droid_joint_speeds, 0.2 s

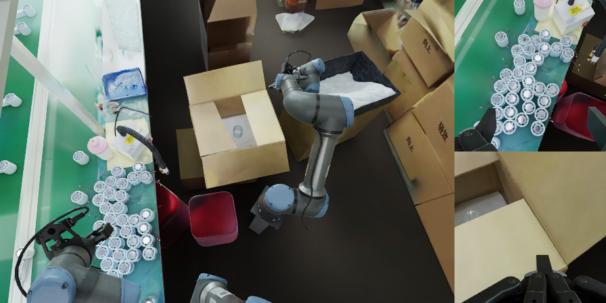R joints -153 -133 -86 -51 135 -84, 364 -901 34, 63 32 -71, 37 -92 -8, 0. L joints -74 -66 -85 -95 72 33, 409 200 549, 45 -19 -87, -38 -93 0, 87. Camera 40 39 1359, 21 -32 -92, -83 -56 0

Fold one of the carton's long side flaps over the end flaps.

[-0.01, -0.55, 1.01, -0.73, 0.08, -0.44, 1.00, 0.00, 0.00, 0.00, 0.00, 0.00, 0.00, 0.00]
